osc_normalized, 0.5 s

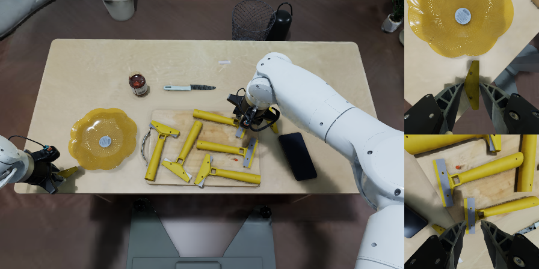R 531 -114 81, 4 8 -100, 37 93 10, 27. L 320 431 48, 13 -12 -98, -69 -72 0, 29. Camera 154 11 851, 38 1 -93, 6 -100 2

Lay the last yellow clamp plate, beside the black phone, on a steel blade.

[0.113, -0.282, 0.009, -0.032, -0.070, 0.228, 0.01, 0.000, 0.000, 0.000, 0.000, 0.000, 0.000, 0.36]
